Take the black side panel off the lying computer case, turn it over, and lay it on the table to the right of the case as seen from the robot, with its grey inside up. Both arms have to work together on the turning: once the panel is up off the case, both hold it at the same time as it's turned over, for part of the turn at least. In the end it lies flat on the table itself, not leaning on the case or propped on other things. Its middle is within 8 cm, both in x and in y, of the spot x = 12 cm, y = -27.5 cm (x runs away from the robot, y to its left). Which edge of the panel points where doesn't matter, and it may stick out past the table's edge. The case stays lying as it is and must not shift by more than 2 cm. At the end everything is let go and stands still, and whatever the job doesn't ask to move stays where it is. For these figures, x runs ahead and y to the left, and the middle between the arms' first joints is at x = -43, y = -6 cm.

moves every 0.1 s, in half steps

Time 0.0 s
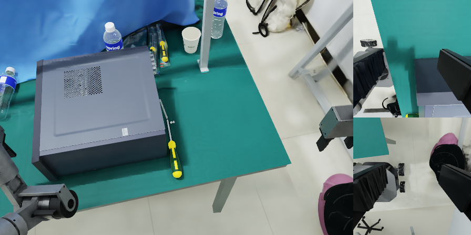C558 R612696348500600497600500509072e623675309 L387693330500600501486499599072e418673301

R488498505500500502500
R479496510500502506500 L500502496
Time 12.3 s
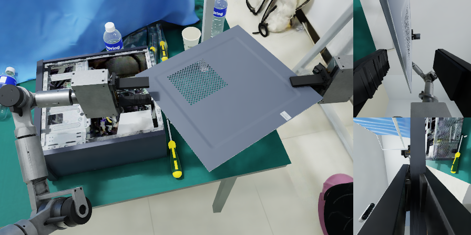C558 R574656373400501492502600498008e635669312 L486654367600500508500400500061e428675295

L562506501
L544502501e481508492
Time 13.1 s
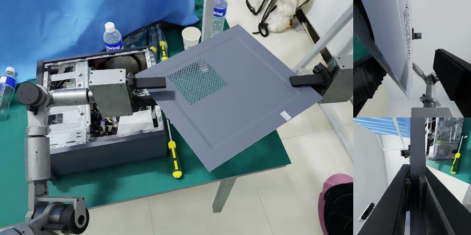C558 R574655373400501492501600498008e635669312 L494655367600500507500400499048e425676294

L500500500500500500460
L500500500500500500465
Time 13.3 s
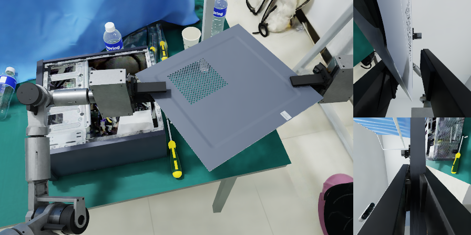C558 R574655373400501492501600499008e635669312 L494655367600500507500400500016e425676294

L500500500500500500476
L500498500500500498493
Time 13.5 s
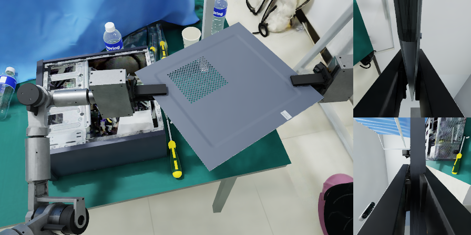C558 R574655373400500492500600499008e634669312 L494655367600500507500400501008e425676294

L500500500500500500493
L500500500500500500493
R500500500494498500493 L500500500494500500493
R502500500486498499493 L502500500486500499493
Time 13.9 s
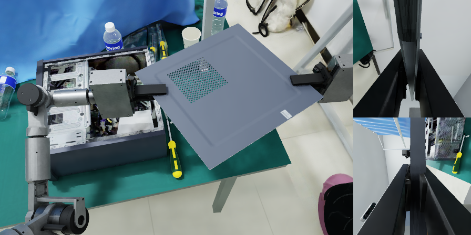C558 R574655373400500492500600496008e635669312 L494655367600500508499400504008e425676294

R504502500470500498493 L504500500470500498493
R506502500458500497493 L506500502458500497493e472506500
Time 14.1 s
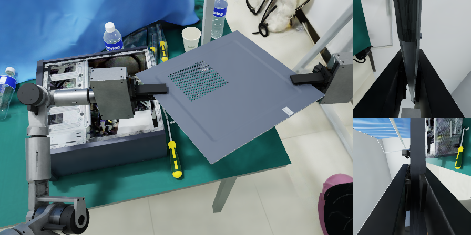C558 R575655373400500492502598482008e635669312 L495655367600500507499402518008e424676294

R506500500450500496493 L508498503450500496493e464506501
R508502501442500495493 L506504498442500497493
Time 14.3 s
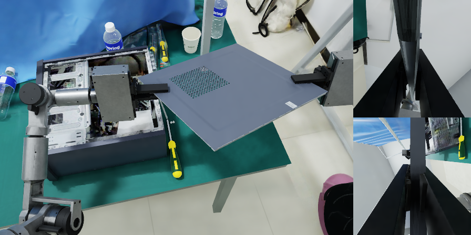C558 R576655374400500492503592462008e635668312 L495655367600500507497408538008e421677295

R508502499440500497493 L508502501440500495493
R508502501440500495493 L508500503440500495493
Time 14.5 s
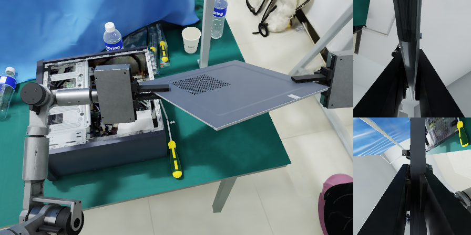C558 R576655374400500492504581441008e636668312 L496655368600500507496419559008e421677295

R508502501440500495493 L508498503440500495493e475500506
R508500501442500495493 L508500501442500495493e467502505
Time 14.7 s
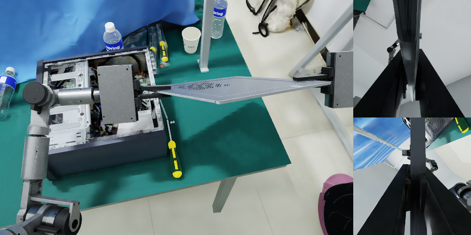C558 R577655374400500493506565424008e637668312 L497655368600500507495435576008e419677295

R508502501440500495493 L506506498440502497493
R508502501440502495493e494502500 L506502502440500495493
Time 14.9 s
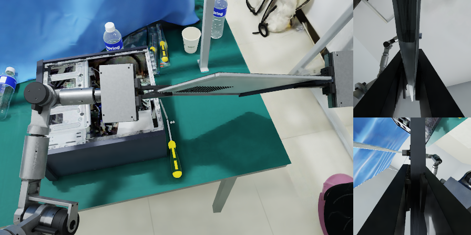C558 R578655374400500493506545411008e637668312 L498655368600500507494455589008e418677295

R508502499440500495493e494502502 L508502501440500495493
R508502501442500497493 L510500501440500495493e475498506
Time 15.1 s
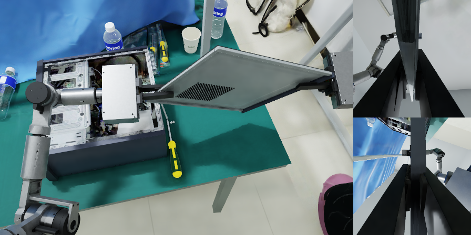C558 R579656374400500493507523403008e636668313 L499655368600500507493477597008e418676295

R508502501440500495493 L510500501440500495493e469498508
R508502501440500495493 L506506498442502497493
